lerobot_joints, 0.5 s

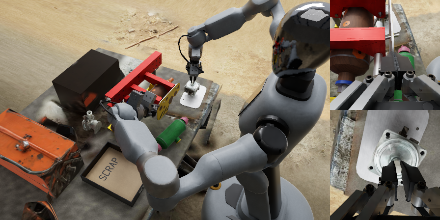R joints -127 -41 68 88 23 2 -60, 471 -320 105, -4 6 -100, 90 43 -2, 11. L joints 143 37 -100 -91 -65 3 56, 475 61 261, -5 -82 -57, -100 7 -1, 3. Camera 40 778 1189, 32 -58 -75, -87 -49 1
{"right_j1.pos": -127.3, "right_j2.pos": -40.6, "right_j3.pos": 68.4, "right_j4.pos": 87.7, "right_j5.pos": 22.9, "right_j6.pos": 2.1, "right_j7.pos": -60.3, "right_grip.pos": 11, "left_j1.pos": 143.4, "left_j2.pos": 36.7, "left_j3.pos": -100.3, "left_j4.pos": -91.1, "left_j5.pos": -65.4, "left_j6.pos": 3.2, "left_j7.pos": 55.5, "left_grip.pos": 3}

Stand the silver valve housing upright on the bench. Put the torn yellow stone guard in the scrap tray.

{"right_j1.pos": -132.5, "right_j2.pos": -47.5, "right_j3.pos": 71.7, "right_j4.pos": 68.2, "right_j5.pos": 26.9, "right_j6.pos": 11.9, "right_j7.pos": -65.1, "right_grip.pos": 0, "left_j1.pos": 140.2, "left_j2.pos": 24.8, "left_j3.pos": -99.5, "left_j4.pos": -103.4, "left_j5.pos": -65.4, "left_j6.pos": 9.2, "left_j7.pos": 54.0, "left_grip.pos": 0}
